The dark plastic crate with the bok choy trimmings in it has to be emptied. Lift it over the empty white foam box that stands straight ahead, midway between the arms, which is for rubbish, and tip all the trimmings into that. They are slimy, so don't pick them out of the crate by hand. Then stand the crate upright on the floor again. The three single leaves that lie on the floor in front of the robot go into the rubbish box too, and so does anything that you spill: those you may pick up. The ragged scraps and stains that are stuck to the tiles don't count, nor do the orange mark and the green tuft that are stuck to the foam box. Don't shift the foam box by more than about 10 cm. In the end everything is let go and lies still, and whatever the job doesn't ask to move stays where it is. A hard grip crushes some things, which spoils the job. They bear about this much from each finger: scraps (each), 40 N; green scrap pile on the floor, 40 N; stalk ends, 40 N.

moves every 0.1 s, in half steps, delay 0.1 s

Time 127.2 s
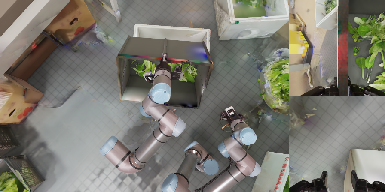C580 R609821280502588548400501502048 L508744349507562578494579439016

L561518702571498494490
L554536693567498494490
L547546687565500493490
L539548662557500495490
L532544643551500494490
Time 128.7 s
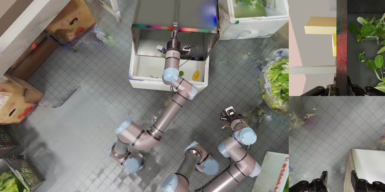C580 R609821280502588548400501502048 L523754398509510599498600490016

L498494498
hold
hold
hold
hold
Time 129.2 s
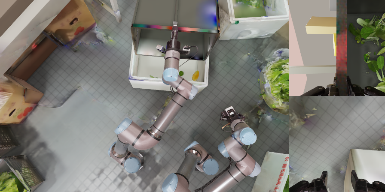C580 R609821280502588548400501502048 L523753397509509599499600491016

hold
hold
hold
hold
hold
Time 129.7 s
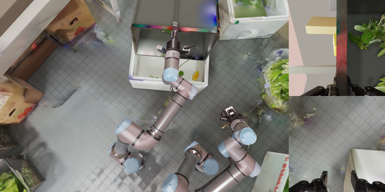C580 R609821280502588548400501502048 L523753397509509599499600491016

hold
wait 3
L498502498506500499490
L499506494514500499490
L497510488526500496490
L498516482539500495490
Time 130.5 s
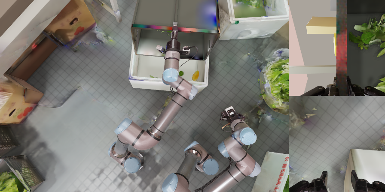C580 R609821280502588548400501502048 L522754397510506599499600494016

L496522474549500494490
L497528470555500495490
L497540466557500495490
L497544462559500495490
L496536453561500495490
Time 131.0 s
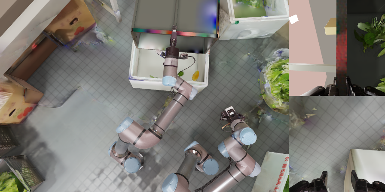C580 R609821280502588548400501502048 L522756393509482598502598517016

L496532450561500495490
L495522443561500495490
L495512437561500495490
L496506431561500495490
L494502427561500495490
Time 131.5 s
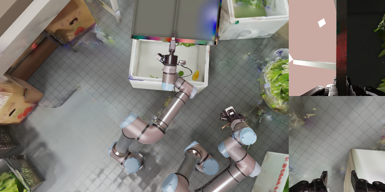C580 R609821280502588548400501502048 L521759385509453588505588547017

L493492419561500495490
L491486415561500495490
L491480413561500495490
L491476411561500495490
L491474413561500495490
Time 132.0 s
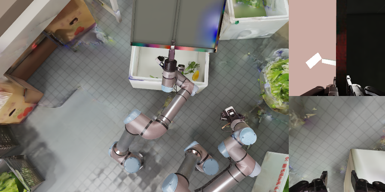C580 R609821280502588548400501502048 L520757373507427568507569572017

L493476415561500495490
L493478421559498495490
L494482427557498495490
L495486441547498496490
L498492454538500497490
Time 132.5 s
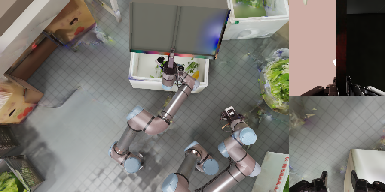C580 R609821280502588548400501502048 L518752359504409540509540591017

L498496472526500498490
L499500484516500499490
L500504494508500501490
L502506500
L502506502
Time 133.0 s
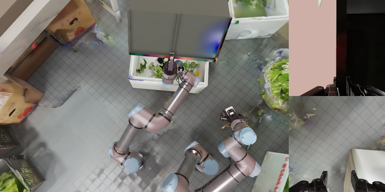C580 R609821280502588548400501502048 L518751355503405530510530595017

L502506504
L502506504
L502504504
hold
hold
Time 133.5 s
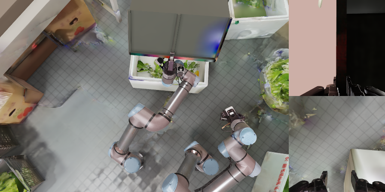C580 R609821280502588548400501502048 L518751356503405530510530595017

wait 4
L497494494490500501490
L493490489480500502490
L486480479457500504490
L479470468441500505490
L473466462427500506490
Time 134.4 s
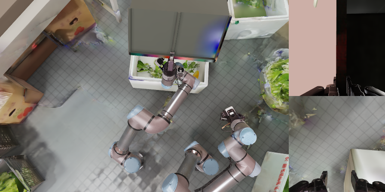C580 R609821280502588548400501502048 L518751355504408538509538592017

L470464455417502507490
L466464451411502509490
L464466449409502510490
L462468447407502510490
L460472445407500510490
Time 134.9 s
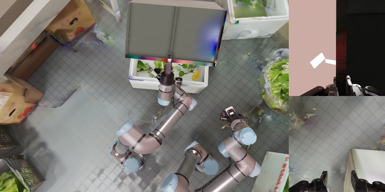C580 R609821280502588548400501502048 L514744349509436576507577564017

L459474442407500510490
L457478438409500510490
L455482436409500512490
L453486432409498512490
L450492428407498512490
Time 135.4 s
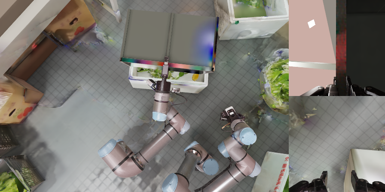C580 R609821280502588548400501502048 L508740342512480597502598520017

L446496423407496510490
L441502417405496510490
L435510412401496510490
L432528406399494510490
L426546402395494511490
